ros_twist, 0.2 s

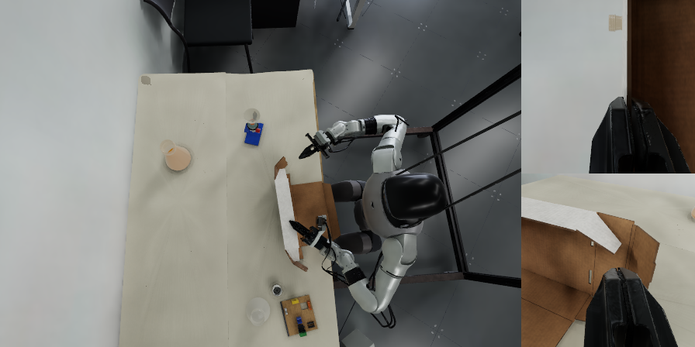R 235 -219 143, 88 46 -14, 47 -88 0, 0. L 299 18 129, 76 -64 1, 2 0 -100, 2. Camera 417 89 1143, -2 -25 -97, -100 10 0

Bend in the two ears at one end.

right_twist: {linear: {x: 0.000, y: 0.000, z: 0.000}, angular: {x: 0.00, y: 0.00, z: 0.00}}
right_gripper: {position: 0.000}
left_twist: {linear: {x: 0.003, y: -0.001, z: 0.001}, angular: {x: -0.02, y: -0.01, z: 0.00}}
left_gripper: {position: 0.000}
